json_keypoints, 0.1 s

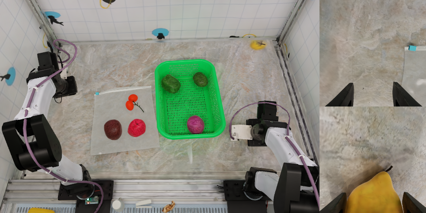R 217 -337 33, 36 -7 -93, 93 1 36, 53. L 365 396 143, 44 11 -89, 23 -97 0, 34. Camera -177 -10 947, 50 4 -87, 1 -100 -4
{"right": {"points": [173.6, -328.4, 144.2, 182.3, -337.5, 19.4, 250.9, -336.6, 45.7]}, "left": {"points": [312.1, 382.7, 250.3, 370.9, 369.1, 143.1, 358.2, 421.9, 143.2]}}

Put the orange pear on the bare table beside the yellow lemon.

{"right": {"points": [173.1, -328.8, 144.5, 173.4, -338.1, 16.5, 258.2, -337.7, 48.9]}, "left": {"points": [311.9, 382.7, 250.5, 370.7, 369.5, 143.3, 358.1, 421.7, 143.4]}}
